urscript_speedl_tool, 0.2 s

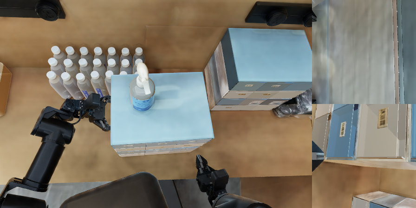R 238 830 82, -20 50 84, 97 -1 23, 0. L -98 832 267, 86 50 6, 7 0 -100, 107. Camera 944, 7 93 36, 100 -7 0

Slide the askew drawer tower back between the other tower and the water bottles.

speedl(in_tool([-0.001, 0.043, -0.007, -0.28, 0.02, 0.15]), a=5) # right
rq_move(255) # right
speedl(in_tool([0.043, -0.007, 0.075, -0.04, -0.03, 0.01]), a=5) # left
rq_move(0) # left
